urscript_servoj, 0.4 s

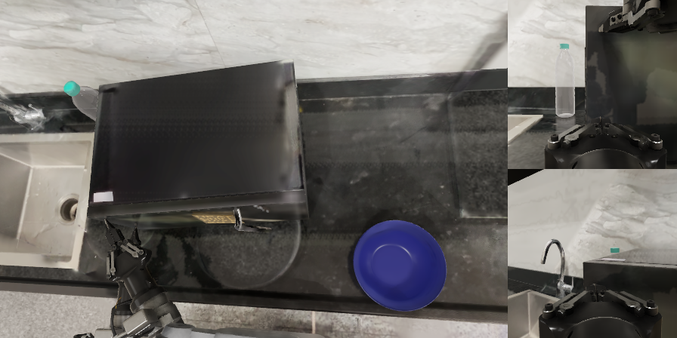R joints 4 74 -50 106 66 -9 50, 551 239 211, 79 61 0, 61 -79 -1, 0. L joints 72 -62 -19 -123 -26 12 -26, 548 244 81, 100 4 0, 4 -100 0, 0. Camera 476 -193 885, 27 18 -95, 5 -98 -17
servoj([0.0623, 1.2993, -0.8809, 1.8550, 1.1579, -0.1603, 0.8748]) # right
rq_move(255) # right
servoj([1.2620, -1.0740, -0.3273, -2.1451, -0.4559, 0.2111, -0.4598]) # left
rq_move(255) # left

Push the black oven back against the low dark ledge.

servoj([0.0661, 1.3022, -0.8712, 1.8251, 1.1599, -0.1583, 0.8814]) # right
servoj([1.2112, -1.0800, -0.3218, -2.1067, -0.4608, 0.2190, -0.4550]) # left
